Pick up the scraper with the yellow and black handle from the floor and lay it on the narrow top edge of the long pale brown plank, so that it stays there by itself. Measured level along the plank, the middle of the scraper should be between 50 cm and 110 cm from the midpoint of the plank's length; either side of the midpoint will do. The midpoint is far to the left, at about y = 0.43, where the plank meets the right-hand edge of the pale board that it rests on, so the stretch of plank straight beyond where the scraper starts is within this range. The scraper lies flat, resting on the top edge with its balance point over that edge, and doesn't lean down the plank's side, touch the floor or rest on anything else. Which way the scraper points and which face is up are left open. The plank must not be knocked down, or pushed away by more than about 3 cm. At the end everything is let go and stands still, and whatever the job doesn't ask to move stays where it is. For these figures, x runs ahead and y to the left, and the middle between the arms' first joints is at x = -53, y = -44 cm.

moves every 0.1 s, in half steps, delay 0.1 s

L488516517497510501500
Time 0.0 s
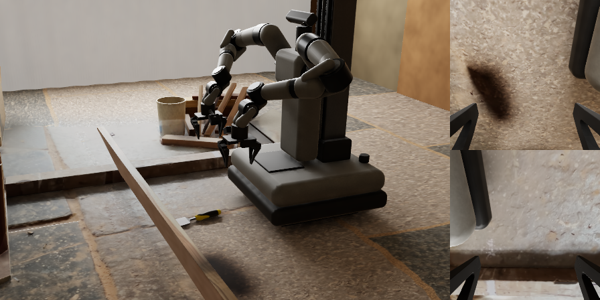C520 R485665745503600501405503468089e514577814 L512661660498600499594502534089e581576626

L474530535495518502500
L467540554495530502492
L462540558495536502492
L472524537495524502500e451506512
L470520536494526504500e452500514
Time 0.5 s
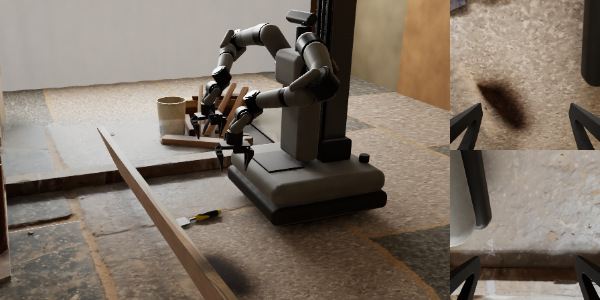C520 R485665745503600501405503468089e514577814 L508670669497600495599504516081e572582628

L461524537491534507500
L458532544491540507492
L466532547492540504492
L468530541490538503491
L468530541490540505500
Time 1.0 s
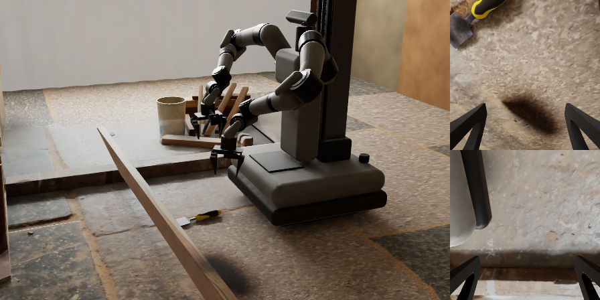C520 R485665745503600501405503468089e514577814 L501678677492599489599507486072e561585632

L470530542492540505493
L471532538490540503500
L469532538490540503495
L471532538490540505500
L473534539492538505500
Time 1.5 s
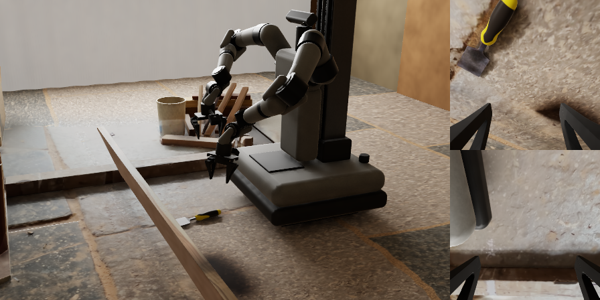C520 R485665745503600501405503468089e514577814 L495687685485598485588507453063e551589637

L473538539492540504500
L469540540492540505500
L473546544492540505500
L477554545494538504500
L480552542495534502500
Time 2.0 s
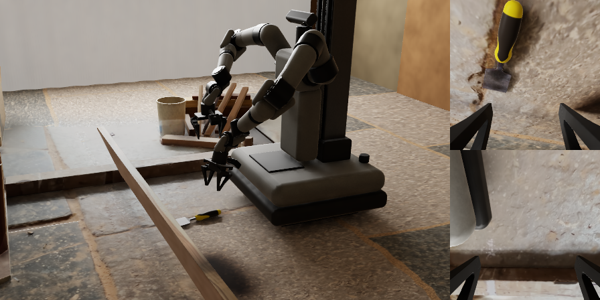C520 R485665745503600501405503468089e514577814 L488698692476595482567503426062e543594644

L486536531497524501500
L490530526499518502500
L491530518499516502500
L496532516499514502500
L498524516499512502500
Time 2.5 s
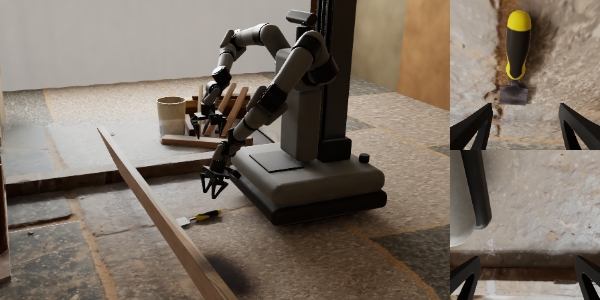C520 R485665745503600501405503468089e514577814 L485707696472594483553500415062e539599650

L496518516500510500500
L496514516502508501500
L495512513501506503500
L498512512502506501500
L498512512502506501500
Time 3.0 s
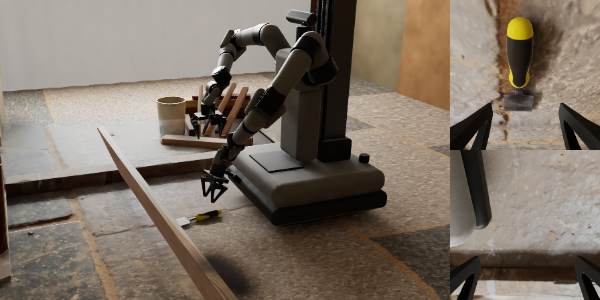C520 R485665745503600501405503468089e514577814 L485711697471594483548499412062e537602652

L496512511502506501500
L497510514502506501500
L500506513
L500502511
L499500508
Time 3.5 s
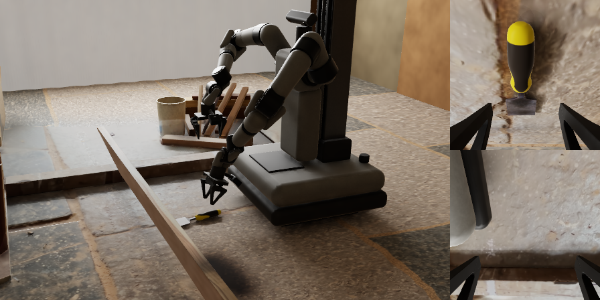C520 R485665745503600501405503468089e514577814 L485713697470594483546499411062e537603653

L499500508
L499500508
L498500506
hold
hold
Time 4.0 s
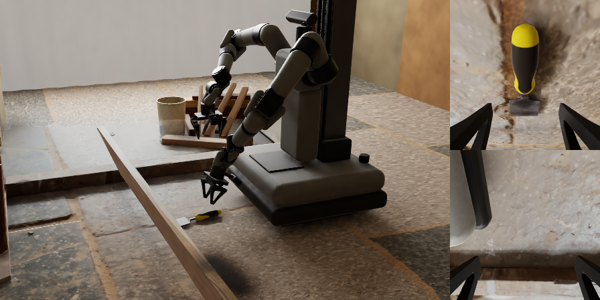C520 R485665745503600501405503468089e514577814 L485713698470594485545500411062e537604653

hold
L502522501
L503542503
L507536505
L506530506
L501528504
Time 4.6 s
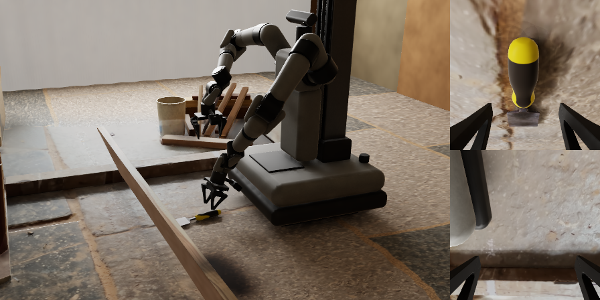C520 R485665745503600501405503468089e514577814 L485720698470594484545500411062e537608655

L504532501
L504524506
L502520505
L501512504
L501510503
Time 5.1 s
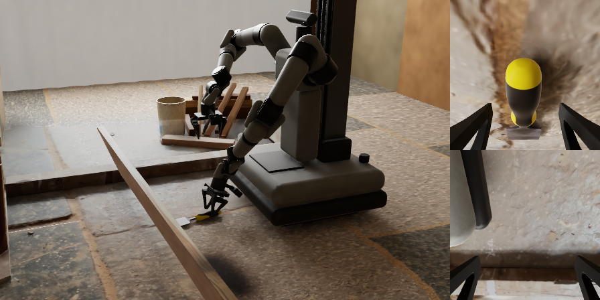C520 R485665745503600501405503468089e514577814 L486726699470594484545500411062e537613658

L499508504
L499510502
L499512502
L499512502
L499508502
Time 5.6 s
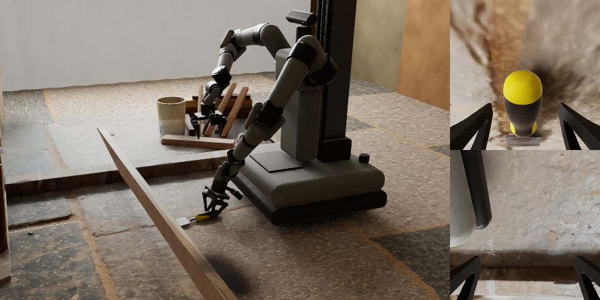C520 R485665745503600501405503468089e514577814 L486729699470594484544499410062e537614659

L499502504500500500460
L497498503500500500460
L497498501500500500460
L498500499500500500471
L498500499500500500471
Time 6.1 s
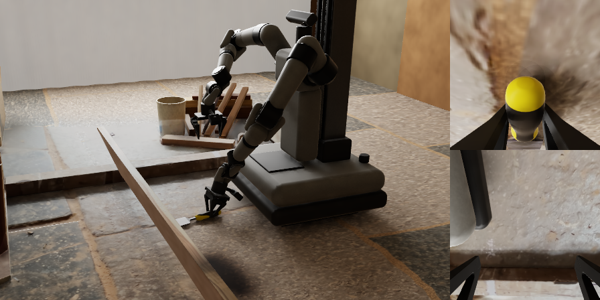C520 R485665745503600501405503468089e514577814 L486729699470594484544499410030e537615659

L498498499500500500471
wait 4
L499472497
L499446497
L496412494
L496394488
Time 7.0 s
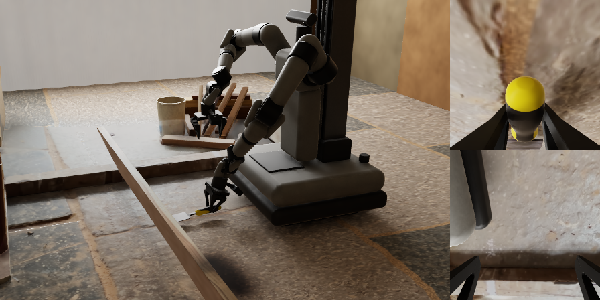C520 R485665745503600501405503468089e514577814 L486723701470594486543501410030e537610657

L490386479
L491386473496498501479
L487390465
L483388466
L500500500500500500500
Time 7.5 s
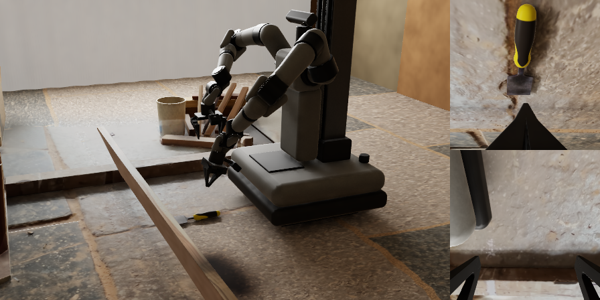C520 R485665745503600501405503468089e514577814 L483695697470594486543500410000e538591649

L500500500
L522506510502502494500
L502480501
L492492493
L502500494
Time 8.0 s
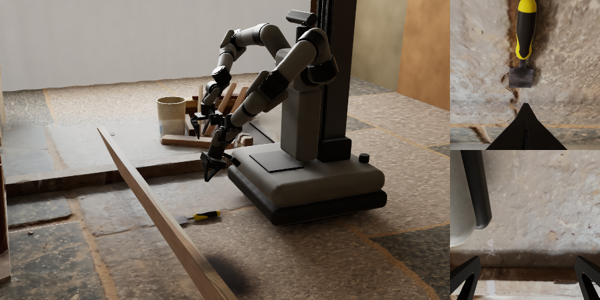C520 R485665745503600501405503468089e514577814 L483693698470594487542501409000e539588648

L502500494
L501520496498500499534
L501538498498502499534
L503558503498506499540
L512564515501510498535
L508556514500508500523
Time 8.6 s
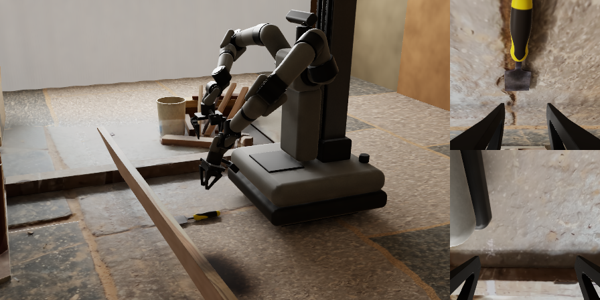C520 R485665745503600501405503468089e514577814 L482699696469594485542499409045e538592649

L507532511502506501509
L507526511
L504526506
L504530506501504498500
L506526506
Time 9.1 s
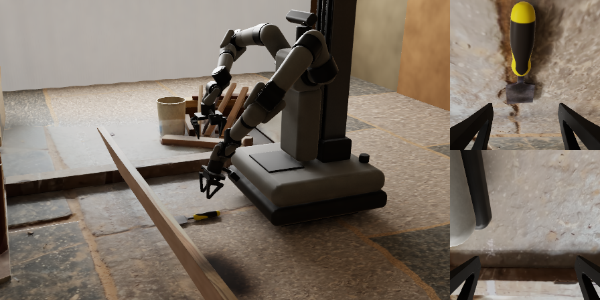C520 R485665745503600501405503468089e514577814 L482707696468594486539500408061e537598651

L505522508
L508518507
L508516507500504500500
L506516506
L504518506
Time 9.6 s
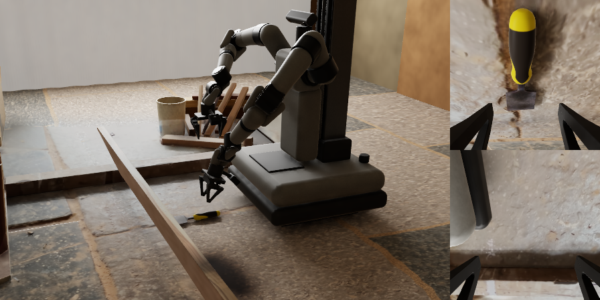C520 R485665745503600501405503468089e514577814 L482711697467594486537499407061e537600653

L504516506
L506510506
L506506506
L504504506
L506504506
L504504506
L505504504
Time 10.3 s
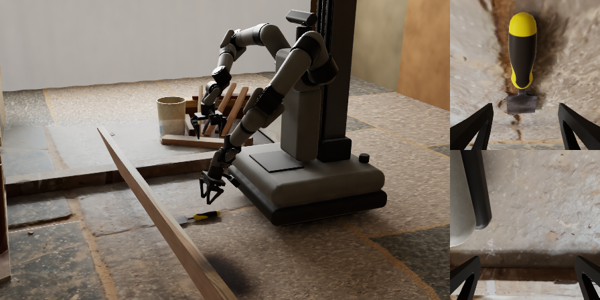C520 R485665745503600501405503468089e514577814 L482713697467594486537499407061e536602653

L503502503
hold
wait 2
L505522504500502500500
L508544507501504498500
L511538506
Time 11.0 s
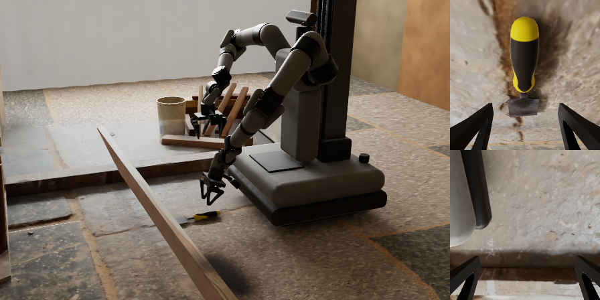C520 R485665745503600501405503468089e514577814 L482715697467594487536500407061e536603654

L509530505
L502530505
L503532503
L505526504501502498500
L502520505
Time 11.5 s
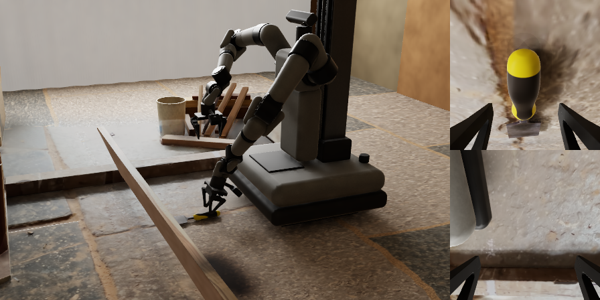C520 R485665745503600501405503468089e514577814 L484724698468594488535499406061e536610657

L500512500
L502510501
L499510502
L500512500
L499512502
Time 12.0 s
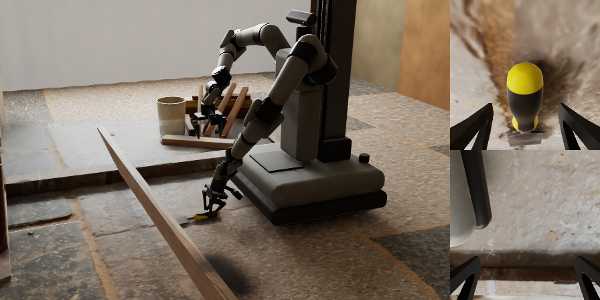C520 R485665745503600501405503468089e514577814 L485727699468594488534499406061e536612658

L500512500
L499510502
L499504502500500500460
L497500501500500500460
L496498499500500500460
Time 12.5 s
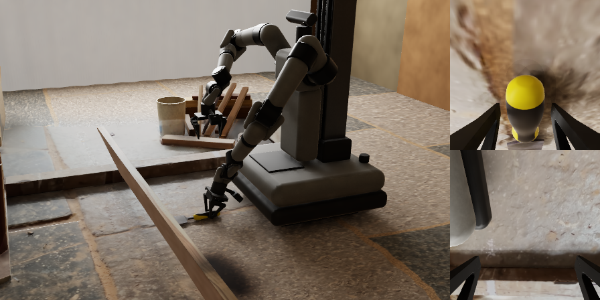C520 R485665745503600501405503468089e514577814 L485729699468594488534499406039e537614660

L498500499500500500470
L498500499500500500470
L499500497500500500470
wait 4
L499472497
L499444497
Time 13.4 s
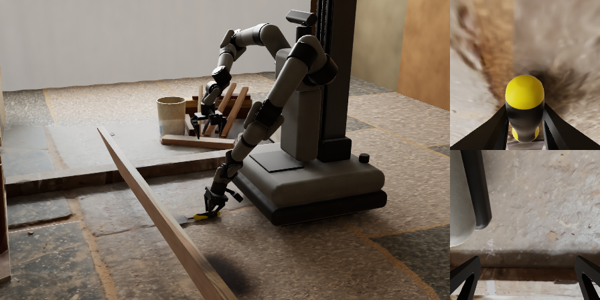C520 R485665745503600501405503468089e514577814 L485729699468594488533499406030e537612659

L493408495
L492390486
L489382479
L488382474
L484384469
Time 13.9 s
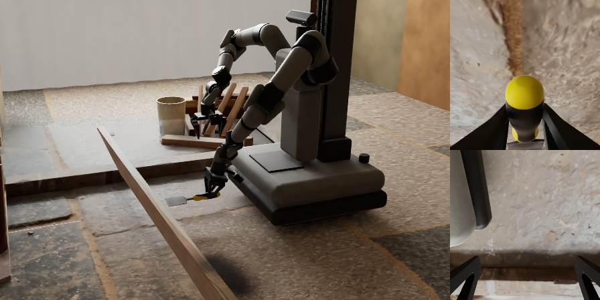C520 R485665745503600501405503468089e514577814 L485707699469594490532500405030e537597652

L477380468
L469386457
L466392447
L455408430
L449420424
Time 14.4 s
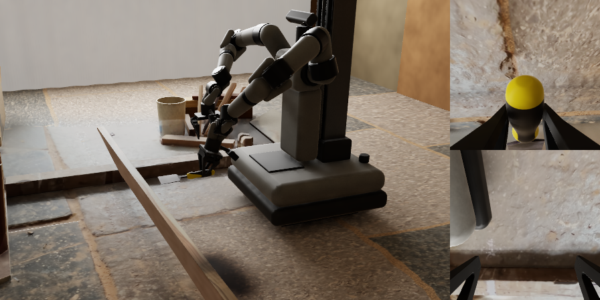C520 R485665745503600501405503468089e514577814 L479681690469595489533499405030e542577646

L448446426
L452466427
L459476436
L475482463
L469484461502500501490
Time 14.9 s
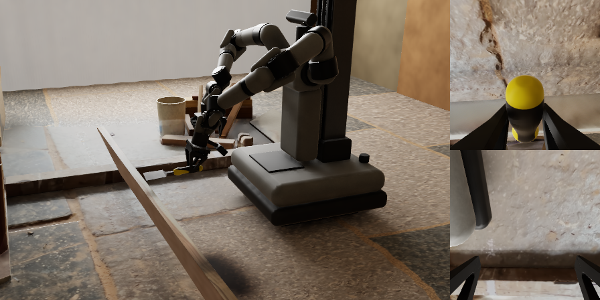C520 R485665745503600501405503468089e514577814 L469672674470595488534499406030e545571644

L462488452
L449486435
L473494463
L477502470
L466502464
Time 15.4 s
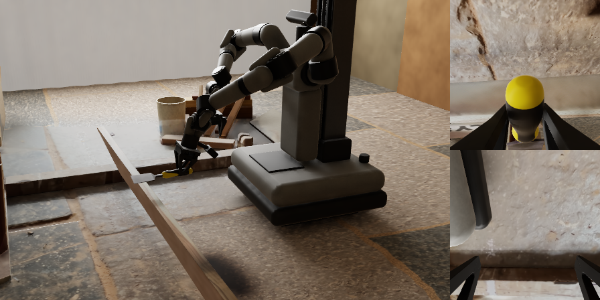C520 R485665745503600501405503468089e514577814 L461670662470595488533499406030e544572645

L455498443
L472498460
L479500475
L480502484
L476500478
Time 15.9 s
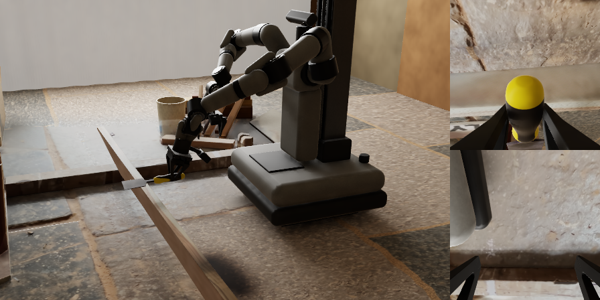C520 R485665745503600501405503468089e514577814 L455670652470595489533499406030e540575647

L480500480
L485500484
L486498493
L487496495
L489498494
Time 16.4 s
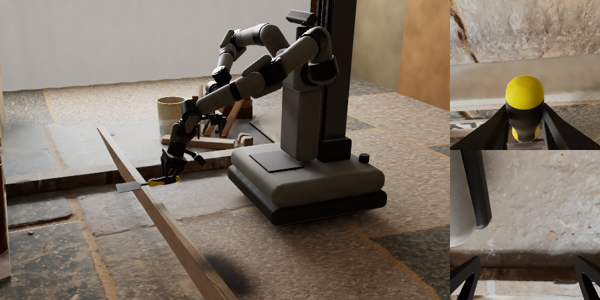C520 R485665745503600501405503468089e514577814 L451671647470595489533499406030e537578649

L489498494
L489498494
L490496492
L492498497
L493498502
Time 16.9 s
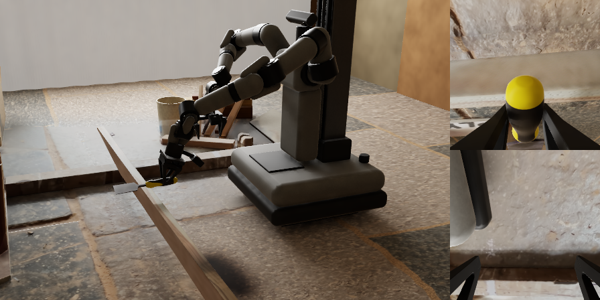C520 R485665745503600501405503468089e514577814 L450671644470595489533499406030e536579650

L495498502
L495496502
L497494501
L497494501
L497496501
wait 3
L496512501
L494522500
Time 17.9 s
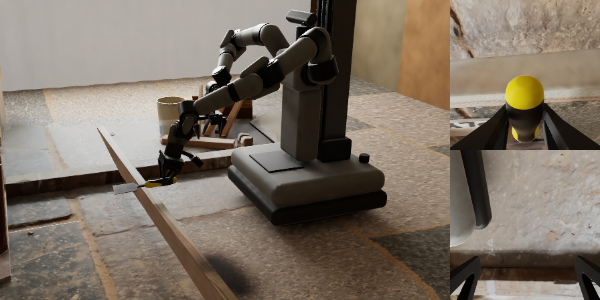C520 R485665745503600501405503468089e514577814 L449671644469595489533500406030e535580650

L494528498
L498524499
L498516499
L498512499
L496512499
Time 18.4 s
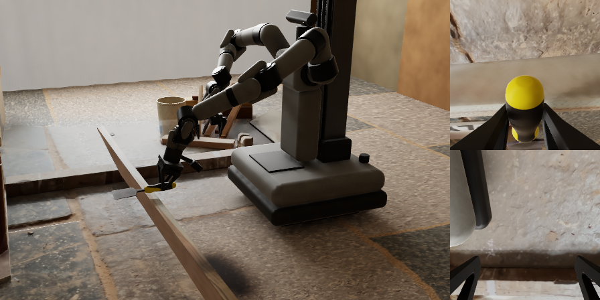C520 R485665745503600501405503468089e514577814 L448676644470595489533499406030e534583652

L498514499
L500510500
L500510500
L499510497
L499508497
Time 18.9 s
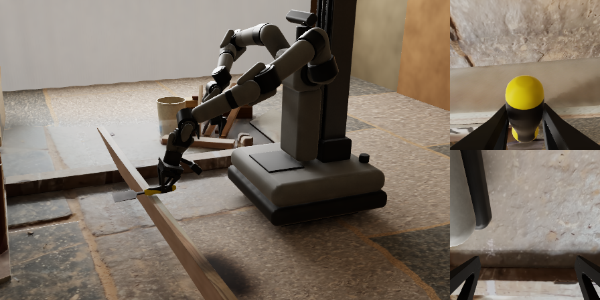C520 R485665745503600501405503468089e514577814 L448678644470595489533499405030e533584653

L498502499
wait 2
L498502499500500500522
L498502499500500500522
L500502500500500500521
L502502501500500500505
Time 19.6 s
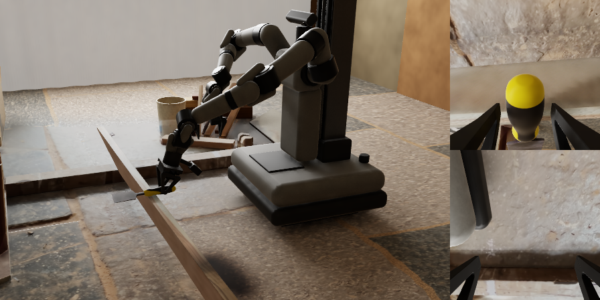C520 R485665745503600501405503468089e514577814 L448678644470595489533500406049e533585653

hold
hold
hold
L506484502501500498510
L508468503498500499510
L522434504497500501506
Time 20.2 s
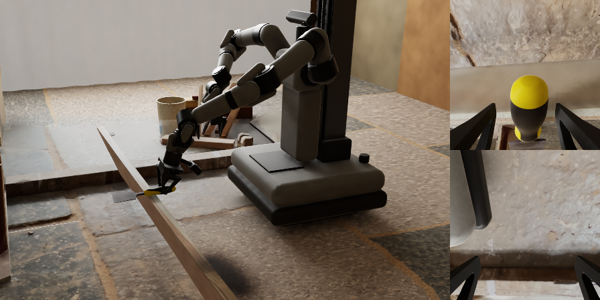C520 R485665745503600501405503468089e514577814 L448678645470595490533501406058e534583652

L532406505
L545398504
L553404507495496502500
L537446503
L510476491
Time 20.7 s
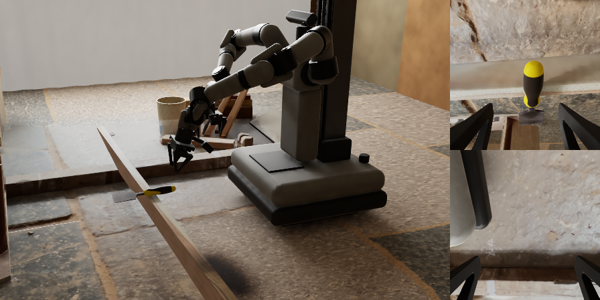C520 R485665745503600501405503468089e514577814 L458659651470595491532501405060e545569645

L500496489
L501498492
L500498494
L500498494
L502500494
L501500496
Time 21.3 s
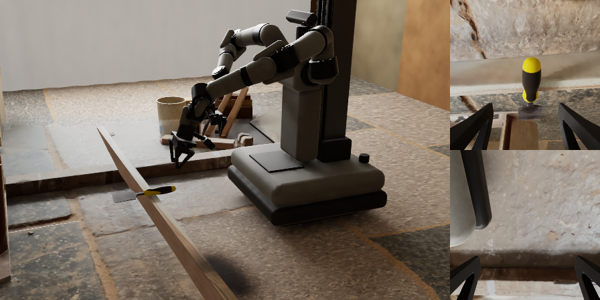C520 R485665745503600501405503468089e514577814 L459657650469595490533501405060e546566644

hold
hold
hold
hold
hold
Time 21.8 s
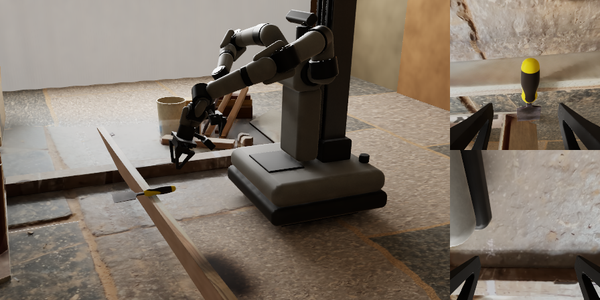C520 R485665745503600501405503468089e514577814 L459657650469595489533500406060e547566644

hold
hold
hold
hold
hold
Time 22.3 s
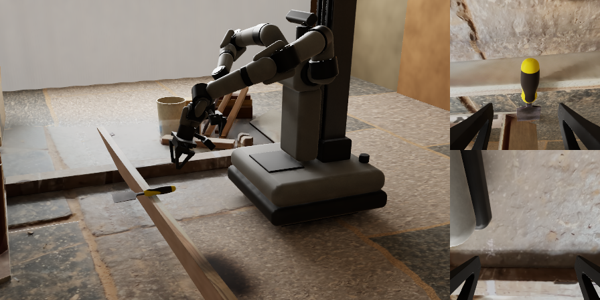C520 R485665745503600501405503468089e514577814 L459658650469595489533500406060e547566644

hold
hold
hold
hold
hold
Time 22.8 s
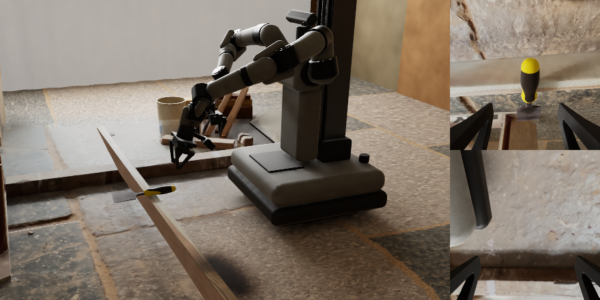C520 R485665745503600501405503468089e514577814 L459658650469595489533500406060e547566644

done
